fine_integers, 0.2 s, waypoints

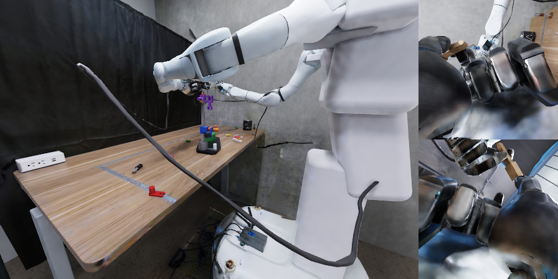R 577 -37 441, -46 88 14, -88 -47 5, 28, tips -23 -142 244, -21 -180 244, -5 -143 145, 21 -137 143, 37 -147 131. L 539 24 427, -54 -72 43, 41 -67 -61, 7, tips -38 158 226, -39 176 224, -20 155 132, 0 156 130, 15 166 116. Camera 20 779 294, 52 -82 -26, -84 -54 0
57683,-3726,44150,-14103,9018,16738,2772,-2256,-14219,24387,-2121,-17973,24405,-513,-14257,14473,2060,-13750,14331,3666,-14742,13108,53869,2362,42717,10649,11908,-25248,721,-3827,15756,22573,-3857,17561,22436,-1979,15469,13238,16,15575,13027,1473,16590,11579

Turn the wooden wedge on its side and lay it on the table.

57617,-3631,43999,-14126,9029,16738,2994,-2255,-14221,24387,-2119,-17968,24403,-505,-14239,14489,2054,-13760,14316,3663,-14747,13104,54357,2769,41611,10733,12329,-24715,0,-3848,15689,22608,-3866,17583,22446,-1979,15469,13238,19,15571,13034,1473,16590,11579
